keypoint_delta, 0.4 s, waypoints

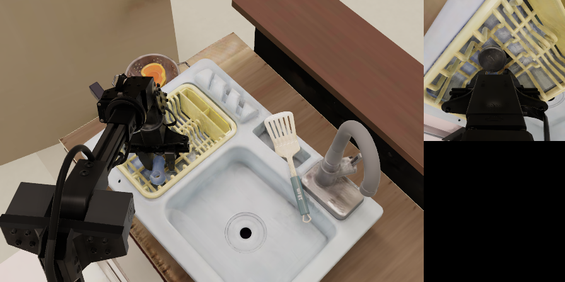R -83 688 342, 8 98 -17, 100 -8 -4, 28. Camera 746, 0 88 48, 100 0 0

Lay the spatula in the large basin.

R520450488496501505504499503
